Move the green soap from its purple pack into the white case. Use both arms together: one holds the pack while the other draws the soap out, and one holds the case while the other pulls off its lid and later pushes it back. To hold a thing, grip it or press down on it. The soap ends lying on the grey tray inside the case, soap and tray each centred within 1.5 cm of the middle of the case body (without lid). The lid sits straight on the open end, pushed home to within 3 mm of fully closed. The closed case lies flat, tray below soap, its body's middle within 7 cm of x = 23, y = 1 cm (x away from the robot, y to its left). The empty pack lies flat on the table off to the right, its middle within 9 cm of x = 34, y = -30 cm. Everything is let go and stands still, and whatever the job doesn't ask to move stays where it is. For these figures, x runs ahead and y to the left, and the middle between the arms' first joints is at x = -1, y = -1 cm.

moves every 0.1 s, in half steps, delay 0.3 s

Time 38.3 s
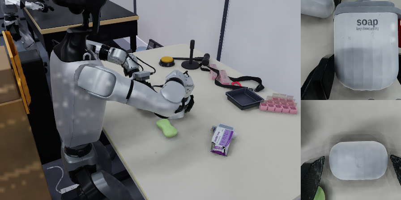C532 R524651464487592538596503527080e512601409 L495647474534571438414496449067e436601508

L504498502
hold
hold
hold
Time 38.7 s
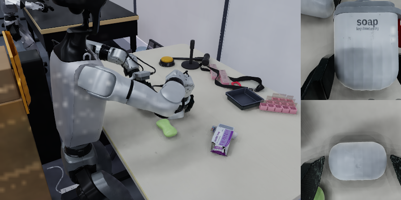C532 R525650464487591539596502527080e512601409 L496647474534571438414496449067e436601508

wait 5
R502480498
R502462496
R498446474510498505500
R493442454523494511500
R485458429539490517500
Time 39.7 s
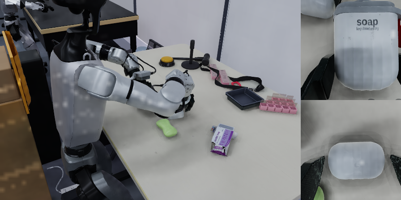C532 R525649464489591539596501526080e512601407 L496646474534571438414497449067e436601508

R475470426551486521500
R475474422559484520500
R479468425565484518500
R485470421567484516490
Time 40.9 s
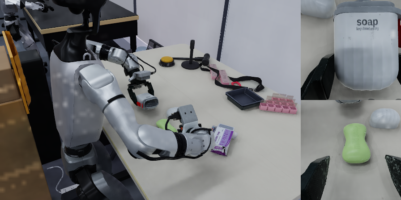C532 R521641427462542582591502541068e497606373 L496646474534571438414497449067e436601508

R500498496
R500498496
R500498496
R500498496
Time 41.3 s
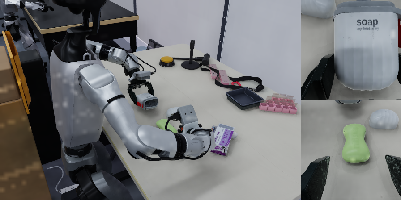C532 R521641427463542583591501541068e497606373 L496646474534571438414497449067e436601508

R500498496
R500500496
hold
hold
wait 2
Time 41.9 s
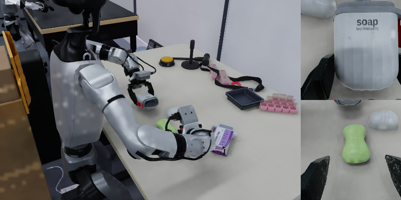C532 R521640427463541583592502540068e496606373 L496646474534571438414497449067e436601508

R495518512
R490536527500498500500
R484548535
R484550533
R487538523
R491528519
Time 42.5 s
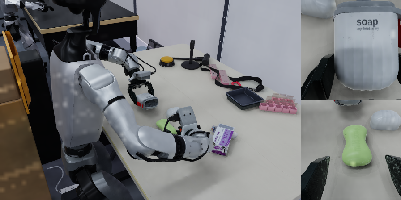C532 R520643430462539584591502541068e496608374 L496646474534571438414497449067e436601508

R495516510
R496508506
R496504502
R496504502
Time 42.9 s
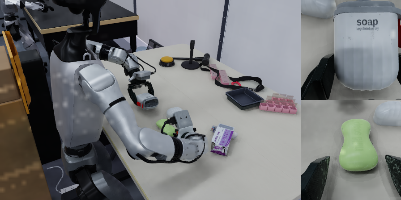C532 R518649434462540583591502541068e496612377 L496646474534571438414497449067e436601508

R496504504
R496504502
R496504502
R496504504
R496504502
R496504502
R496504502
R496504502
R498502502
R498502502
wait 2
R498502502498498500460
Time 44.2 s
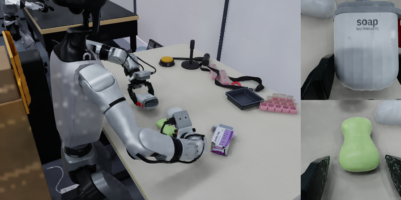C532 R518650434462540583591502541068e496612378 L496646474534571438414497449067e436601508

R500500502500498500460
R498500502500500500460
R500500502500500500460
R498500500500500500460
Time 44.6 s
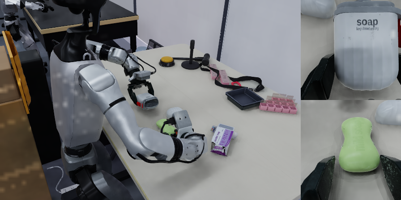C532 R518650434461541583591502542051e496612378 L496646474534571438414497449067e436601508

R500500500500500500460
R498484502496498498490
R496466504494498498490
R491438515481496491490
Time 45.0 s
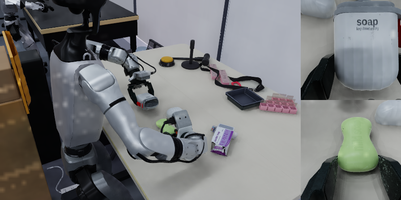C532 R518650434461541583591502542047e497611377 L496646474534571438414497449067e436601508

R486420527473494486490
R481408539460490479490
R475410550454490477490
R474432538457492481490
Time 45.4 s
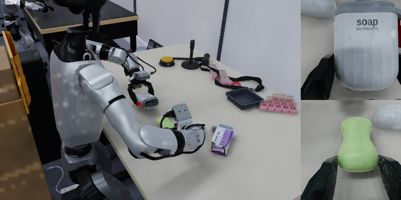C532 R518644434462550578590502543047e498606375 L496646474534571438414497449067e436601508

R475456522463496488490
R486482505476500496490
R494494500488502501490
R496502498
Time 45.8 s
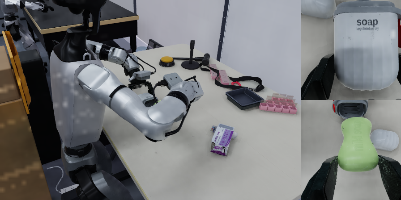C532 R515627443468574559587499549047e505593376 L496646474534571438414497449067e436601508

hold
R500496502
R502496502
R502496502
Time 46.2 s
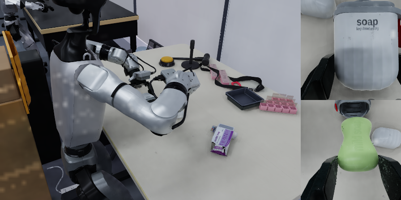C532 R514627443468577555588502548047e507591378 L496646474534571438414497449067e436601508

R502496502
R502496502
R502496502
R502496502
R502496502
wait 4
R491504513498498502490
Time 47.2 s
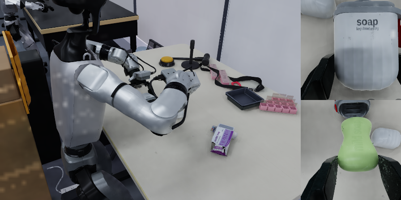C532 R514627443468577555588501548047e507592379 L496646474534571438414497449067e436601508

R484510525496498506490
R476524536497498508490
R476536538498502506490
R478538538502502504490
R480536537506502504490
R477532540510500505490
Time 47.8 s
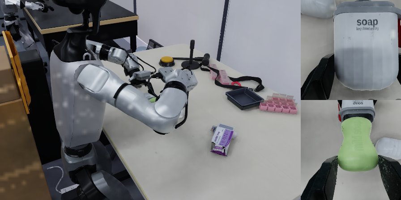C532 R510629449462574555586506551047e509595383 L496646474534571438414497449067e436601508

R473526544515498507490 L500498496
R475524544516498507490
R479522540516498505490
R486518527514498503490
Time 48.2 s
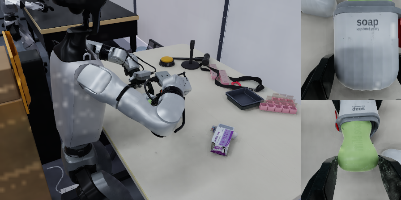C532 R506635456460570559587508549047e509601387 L496646475534571438414498449067e436601508

R489514521510498503490
R489514519508498503490
R487514517508500503490
R485512517508498501490 L500498496
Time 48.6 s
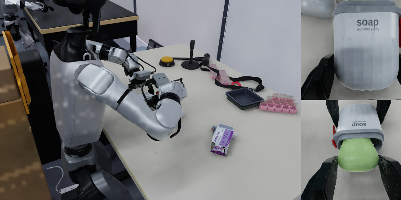C532 R503637461457563565586507550047e507606390 L496646474534571438414497449067e436601508

R485510515506498502490 L501496492
R485508517506498502490 L503494492498504496490
R483508517 L503494488498504496490
R483510513 L501496490
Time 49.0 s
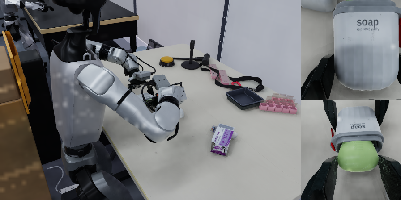C532 R503639463457559568587506550047e506608391 L496648476534573440415496447067e436601508

R490508507
R490504505
R490502503
R490502503
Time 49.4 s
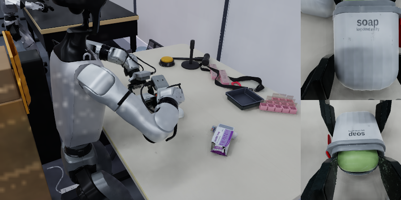C532 R502640465457558569587506549047e506610392 L496647474534571439414497449067e436601508

R490500505
R490502503
R490502503
R490502503
R490502503
R490502503
R490500503
R490500503
R492500503
R494500500
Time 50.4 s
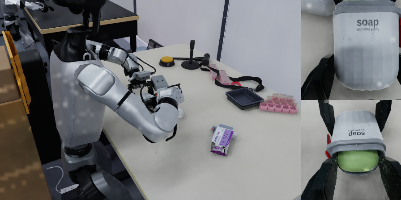C532 R501641466457558569587506549047e506610392 L496647475534572439414497448067e436601508

R494498500
R494498500
R494498502
R494498502
R494498502
R494500500
R494500500
R494500500
R494498500502498502514
R494498500500498502512
R496498500500498500511
R496498502502498500508
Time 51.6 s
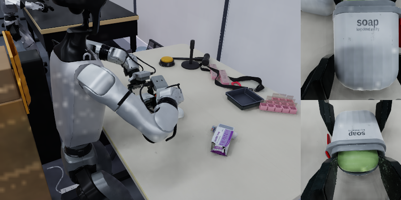C532 R501641466457558569587505549047e506610392 L496647475534572439414497449067e436601508

R496498502502498500508
R496498502502498500508
R496498502502498502508
R496498502502498502508
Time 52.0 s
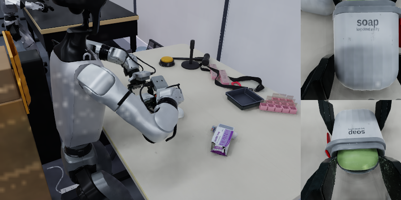C532 R502641465458559569587505549050e506610391 L496647475534572439414497448067e436601508

R505490486502498502508
R514484469502498500508
R537478459492504497512 L502496498490502495490
R561478458479512491508 L500498506483500491490
R579488477465520482511 L501502512473496488490
R582496493454524479509 L501500514467494484490
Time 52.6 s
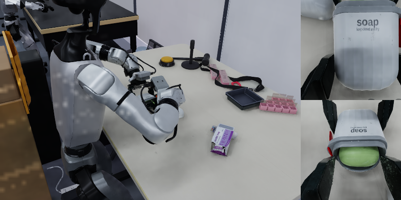C532 R503639462456559568586505551059e507607391 L496646472535568436413498451067e435602507

R584510500448528477513 L503498512463494482490
R590518496444532478509 L503496514465494480490
R578518491453528481508 L501500514471496484490
R565516488461526485500 L499502514477496489490
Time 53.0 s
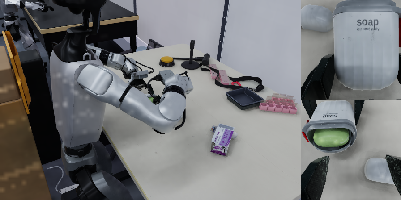C532 R513636461469574560590503544071e511601394 L497645471540553425412497452067e434606506

R543512485475518490500 L497506514490496497490
R529506488488512495500 L495510514498496502490
R519500489496508496500 L493512513502496506490
R516496493498506496500 L493514513503496508490
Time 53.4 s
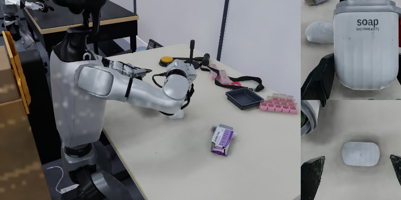C532 R524638462484590541595502532080e514595404 L498643471545531417412499452067e434611503

R516494495 L493512513501496508490
R516494495498506498500 L493512513503496508490
R516494495 L495512512503496508490
R516494495 L495514510503496508490
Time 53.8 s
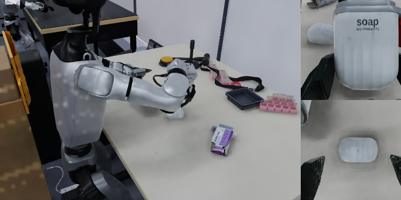C532 R524639461485591539595503531080e514594406 L498643471545531417412499452067e434612502

R514494495 L493514511503496508490
R514494495 L493514511503496508490
R514494495 L493514511503496508490
R514494495 L493514511503496508490
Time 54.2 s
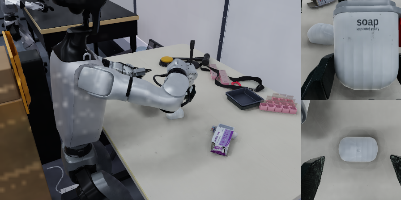C532 R524639461484591539595503530080e514594406 L498643471546531417412499452067e434612502

R516494495 L493514511503498508490
R514494495 L493514511503498508490
R512494497 L495514510503496508490
R512494497 L495512510503496508490
R512494497 L495512508503496508490
R512496497 L493512509503498508490
R512496497 L493512511503496508490
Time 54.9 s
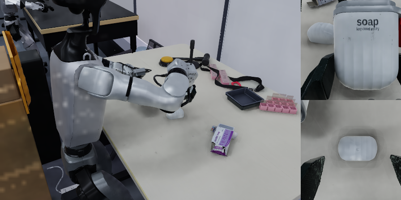C532 R525638461485591539595503530080e514594406 L498643472546531417412499452067e434612502

R512496497 L495514510503496508490
R512496497 L495514510503496508490
R512494497 L495514510503496508490
R508496497 L495514510503496508490
R506496500 L495514510503496508490
